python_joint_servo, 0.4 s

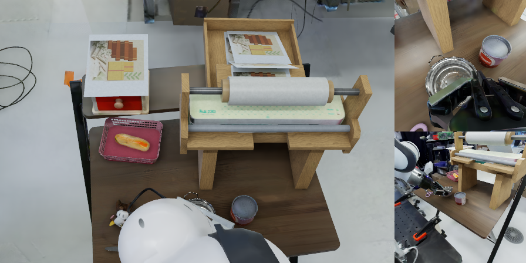R joints 47 42 -28 -128 -121 155 -5, 530 75 52, 65 -35 -68, -46 -89 2, 8. Camera 136 190 1093, 54 -7 -84, -4 -100 6
arm.servo_j([0.827, 0.727, -0.497, -2.241, -2.110, 2.705, -0.083])
arm.gripper.move(0.008)

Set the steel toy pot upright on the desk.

arm.servo_j([0.797, 0.798, -0.469, -2.175, -2.152, 2.700, -0.015])
arm.gripper.move(0.000)
